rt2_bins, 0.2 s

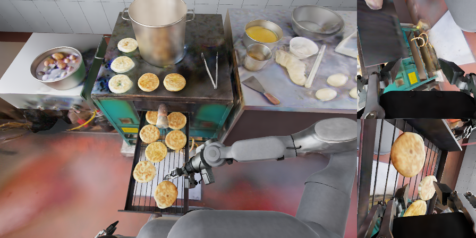R 245 112 94, -19 63 -76, -30 70 65, 55. L 32 361 -13, 68 -53 -52, -41 32 -86, 76. Camera 107 63 948, 48 2 -88, 4 -100 0

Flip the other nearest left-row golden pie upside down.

0 145 155 124 134 132 93 92 128 128 128 128 128 128 35
